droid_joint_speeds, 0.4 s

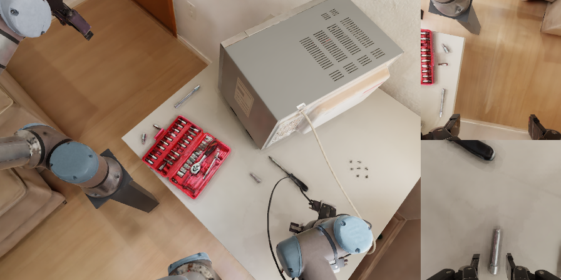R joints 69 -92 136 -134 -90 130, 387 -314 51, 0 0 -100, 49 -87 -1, 36. L joints 110 -120 107 -87 -91 8, 249 533 374, 18 4 -98, -22 97 0, 88. Camera 160 -116 928, 24 26 -93, 74 -67 0

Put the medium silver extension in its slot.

[0.00, 0.01, 0.01, -0.02, 0.00, 0.02, 0.58, 0.00, 0.00, 0.00, 0.00, 0.00, 0.00, 0.00]
